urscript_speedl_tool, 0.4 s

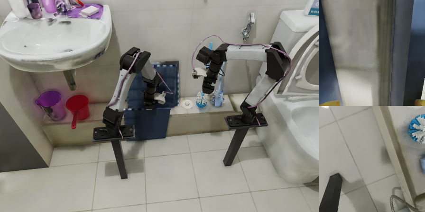R 261 856 932, -10 98 16, 24 -13 96, 93. L -69 1090 999, -12 99 6, 8 7 -99, 45. Camera 1212, 0 74 67, 100 0 0

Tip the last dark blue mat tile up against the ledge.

speedl(in_tool([0.001, -0.001, 0.000, 0.00, 0.00, 0.00]), a=5) # right
rq_move(0) # right
speedl(in_tool([-0.036, 0.038, -0.075, -0.06, -0.05, 0.05]), a=5) # left
rq_move(89) # left
